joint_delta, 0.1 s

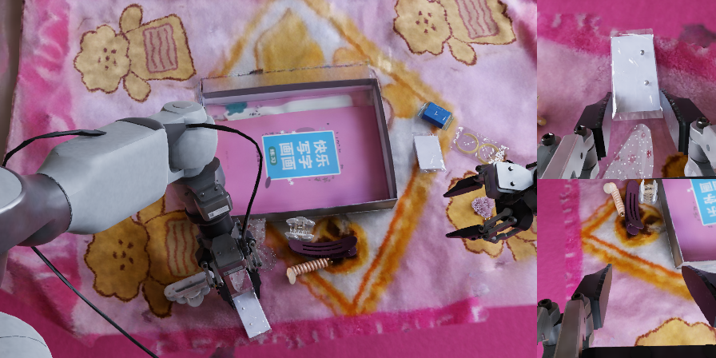R joints 16 26 -78 93 41 -4 -48, 411 -160 166, 0 62 -79, 100 0 0, 60. L joints -1 -60 77 -61 -14 -43 70, 319 136 12, -56 -28 -78, -43 90 -1, 37. Camera 94 94 1064, 38 1 -93, 2 -100 0

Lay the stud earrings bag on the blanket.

R494513500520503480525499 L479521498460484520515463
